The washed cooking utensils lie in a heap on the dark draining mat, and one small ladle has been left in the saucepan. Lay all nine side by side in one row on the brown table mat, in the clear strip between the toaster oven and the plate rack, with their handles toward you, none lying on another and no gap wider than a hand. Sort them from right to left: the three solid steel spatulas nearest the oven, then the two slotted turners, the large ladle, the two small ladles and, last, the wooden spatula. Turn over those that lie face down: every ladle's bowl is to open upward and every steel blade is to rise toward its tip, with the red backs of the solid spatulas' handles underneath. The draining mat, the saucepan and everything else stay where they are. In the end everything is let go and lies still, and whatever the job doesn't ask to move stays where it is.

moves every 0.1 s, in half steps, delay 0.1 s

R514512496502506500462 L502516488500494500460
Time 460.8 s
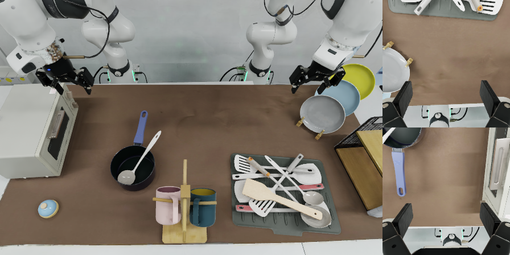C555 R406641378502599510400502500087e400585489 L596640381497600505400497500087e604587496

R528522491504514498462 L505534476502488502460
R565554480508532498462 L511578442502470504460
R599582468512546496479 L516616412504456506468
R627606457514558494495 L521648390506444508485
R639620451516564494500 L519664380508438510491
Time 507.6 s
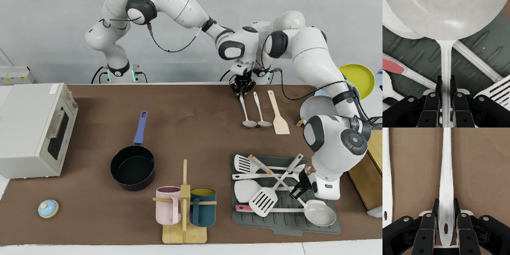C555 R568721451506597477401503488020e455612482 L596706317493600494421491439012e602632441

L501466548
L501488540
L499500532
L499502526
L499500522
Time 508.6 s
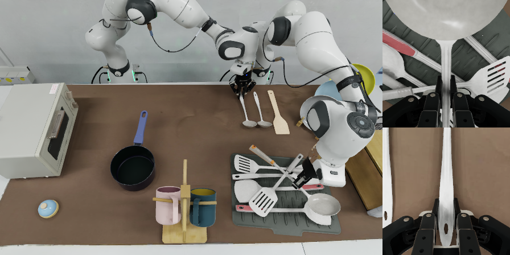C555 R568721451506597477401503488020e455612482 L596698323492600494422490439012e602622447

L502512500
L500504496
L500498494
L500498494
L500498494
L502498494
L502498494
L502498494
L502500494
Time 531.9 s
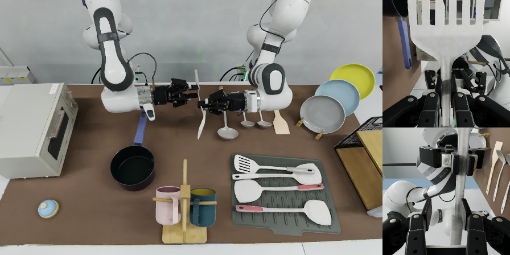C555 R509660403599500517500600500042e412589483 L508665390400503491498400498013e600590487

R521520470500510500500 L494480492496496504490
R519522474500508500500 L494482496
R519524476500506502500 L492486500
R517524474500508502500 L494492502
R511524470498508502500
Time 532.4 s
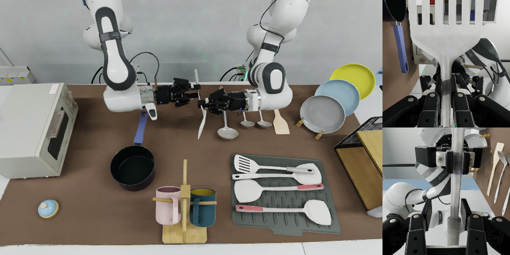C555 R511659404598499517501600500042e413589483 L507662389401500490500400500013e600590488

R507526468500510502500
R505524472498508502500 L504504498
R502518482 L504504498
R500508490 L504504498
R498500496 L504504498
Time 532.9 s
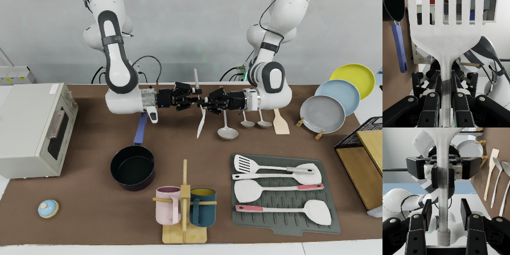C555 R512663400599500513500600500042e415590481 L507662389401501490499400500013e599590488

R496494498 L504502498
R496494500 L504502500
R496494502
R496496504
R498496504
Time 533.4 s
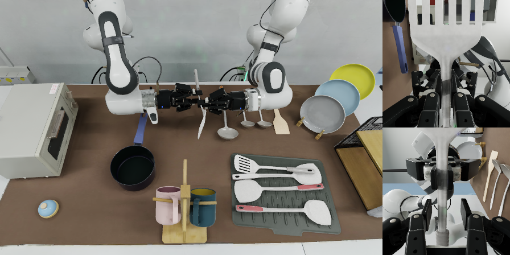C555 R512663399599501513499600499042e415590481 L507662388401501489499400500013e600590488

R498496504
R498496504
R498496504
R498496504
R498496504500500500460
R498496504500500500460
R498496504500500500460
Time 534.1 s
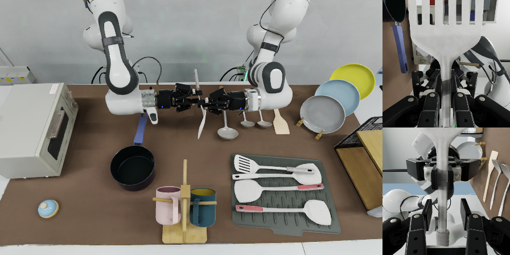C555 R512663399599501513500600499032e415590481 L507662388401501489499400500013e600590488

R498496504500500500476
R496502504502500500488
R496502504502498500488
R496502504502498500488
R496502504
R496502504
R496502504
R496502504
R496502504
R496502504
R498502502
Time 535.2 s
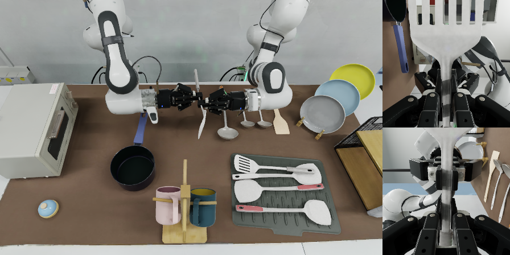C555 R512662399599500513500600499012e415590481 L507662389401501489499400500013e600590488

R498504502
R498504502
R498504502
R498504502
R498504502
R498504500
R500504500
R500504500
R500504500
hold
L502500496500500500528
L502500496500500500528
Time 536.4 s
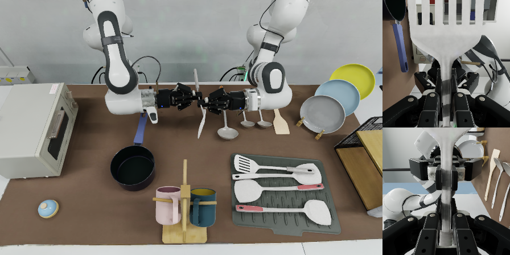C555 R512662400599500514500600500012e415590481 L507662389401501490499400500013e600590488

L502500496500500500528
R502496494 L500502498500500500519
R508488492 L496506502500500500505
R510486492 L494508504
R510486492 L494508504
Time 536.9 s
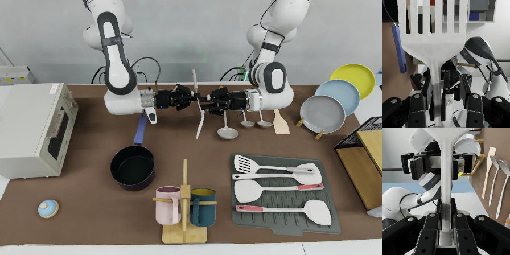C555 R511664401599501514499600501012e415590481 L508661388401500489500400500041e600590488

R510486492 L494508504
R510488492 L494508504
R508492494 L494508504
R506496498 L496508504
R506500500 L498506502
R504502500 L500506500
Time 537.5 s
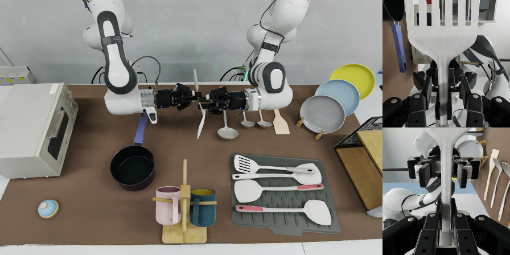C555 R511662400599500514500600500012e415590481 L507661389401500490500400500041e600590488

L500504498
R500504500 L524502499
R498504498 L548502501
R498506500 L584504502494504496500
R498506500500502502490 L614504505490510492500
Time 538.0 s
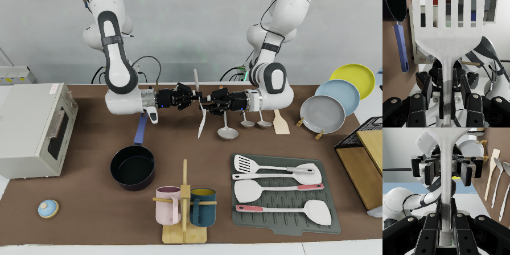C555 R512662400599500514500600500012e415590481 L510663389401501490499400499041e600590488

R496516508500502514490 L620510495478522481500
R492524516497502524490 L612516487469530473500
R485540536497500544490 L591522468457542465500
R477546555499498562490 L573528452451550459500
R470550569498500574490 L563538437447558457500
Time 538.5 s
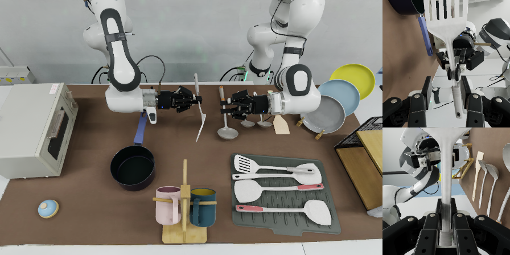C555 R512669399598515512485599499012e414589483 L530668389402519505483403516041e605591485

R464548579496500580490 L562544429447560457500
R460552583494500584490 L562548425447562457500
R458558581494500586490 L562548425447562457500
R458566577494502586490 L562548427447562455500
R458572571492502586490 L562544429447562455500
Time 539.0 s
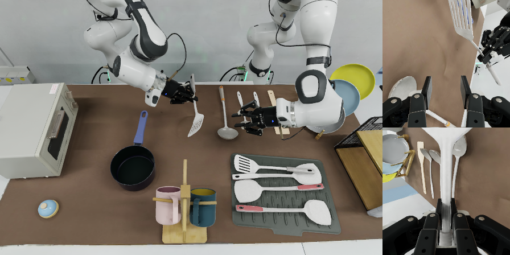C555 R507682411575565511435576498012e407585495 L544678379421555528467424556041e607597473

R458576567492502586490 L562542431447562453500
R457576563492502586490 L564540431447562453500
R457576559492502584490 L564540429447562453500
R455578553494502582490 L564540427447560453500
R457592541496502568490 L564540429447560453500
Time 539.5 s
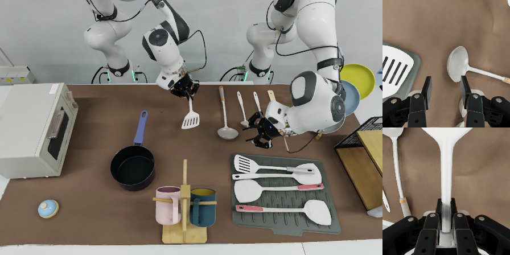C555 R501695425528596506404528497012e408584499 L557688369457586529477459588041e604602465

R465604525499502554490 L566542430445560451500
R474612509499500534490 L568544434449558455500
R478614501501498522490 L571548440453554457500
R484594494500498514490 L579558450467538469500
R486576492498498510490 L587566456478526479500
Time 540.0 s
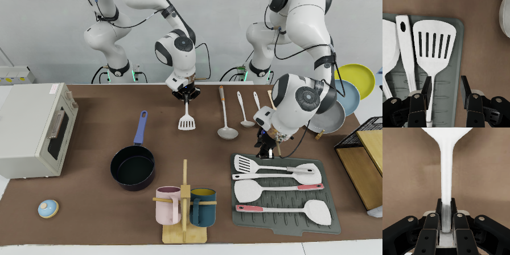C555 R497713432504600507400504498012e416586495 L569698356493600507504493600041e600603465

R488550492498498506490 L579556466488514490500
R488530494496498506490 L565548470492508494500
R488516494496498504490 L541528477496504498500
R488510494496498504490 L520510484
R486508494496498504490 L510498490
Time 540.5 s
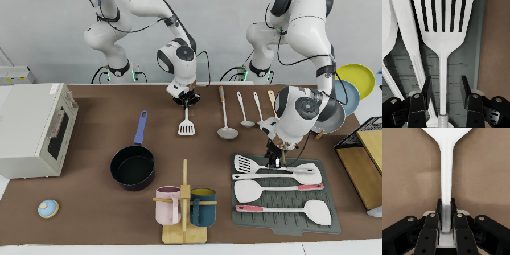C555 R497720432502600507400502498012e421588491 L580708351499600502512499599041e601605462

R486508496498498506490 L506490490
R486508496498498506490 L506490490
R486508496498498506490 L506490490
R488508496 L506490490
R490506498 L506492494
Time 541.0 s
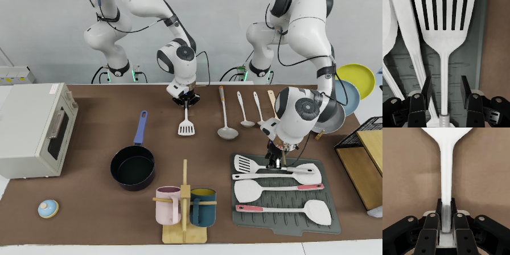C555 R496721432501600506400501498012e421588491 L580709350500600501512499599041e601605462

R494504498 L504494496
R496502498
hold
hold
hold
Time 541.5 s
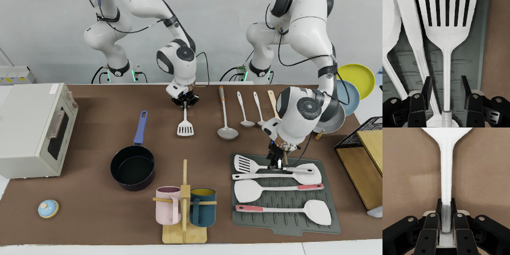C555 R495721431500600505400500497012e421588491 L581708349500600500513500599041e602605462

hold
hold
hold
hold
R500500500500500500522 L502512502500500500485
R500500500500500500522 L502524502500500500485
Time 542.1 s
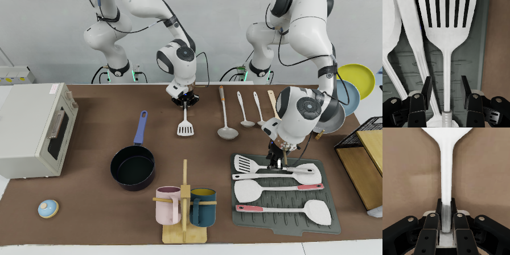C555 R495721431500600505400500497012e421588491 L581708349500600500513500599041e602605462

R500496500500500500522 L500544502500500500485
R500494500500500500512 L500564500
R500462498 L500568500
R500430498 L500564498
R500398498 L500548498
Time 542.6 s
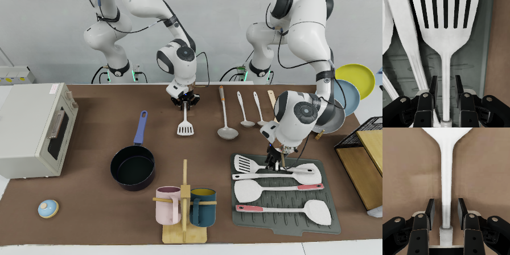C555 R495720431500600506400500497034e420588491 L581714350500600500513500599026e602606460

R498376500 L500532498
R494388502 L500520500
R492412506 L500512500
R492448508 L500510500
R494474508 L500510500
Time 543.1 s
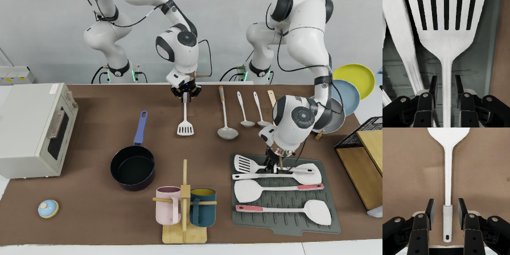C555 R496703430500600506400500498034e414586496 L581718350499600500513500599026e602608459

R494490506 L500510500
R494494506 L500510500
R494494504 L502510502
R496494504 L502506500
R496494504
